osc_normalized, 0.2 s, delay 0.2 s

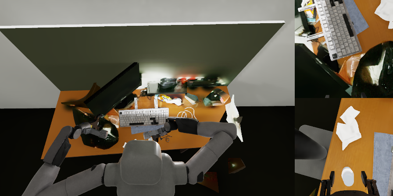R 240 -40 96, -12 47 -87, 97 26 0, 58. L 341 318 233, 52 -31 -80, -77 24 -59, 70. Camera -8 0 1258, 46 -1 -89, -1 -100 1

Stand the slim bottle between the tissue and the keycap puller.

[0.006, -0.024, 0.072, 0.000, 0.000, 0.000, -0.66, 0.000, 0.000, 0.000, 0.000, 0.000, 0.000, -1.00]
